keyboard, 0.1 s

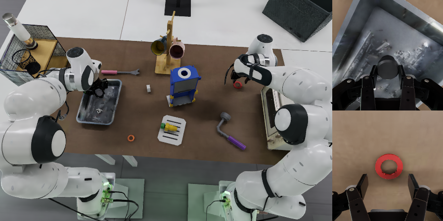R 457 1000 648, 1 100 -2, 100 -1 -5, 67. L -368 983 552, -1 100 0, 87 1 49, 40. Camera 1045, 1 91 41, 100 -1 0

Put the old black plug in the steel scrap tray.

R> d1 f2 L> x40
